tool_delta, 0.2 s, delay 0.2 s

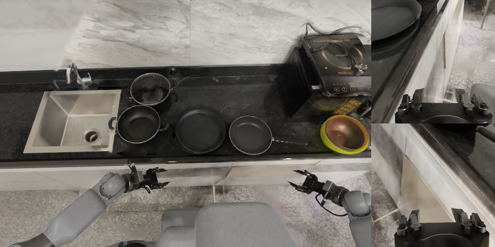R 518 1064 246, -42 75 52, 53 -26 81, 59. L -100 1040 242, 67 69 28, 31 8 -95, 54. Camera 1447, -1 89 46, 100 1 0

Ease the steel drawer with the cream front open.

R492500511502498495495 L510511522497501503499
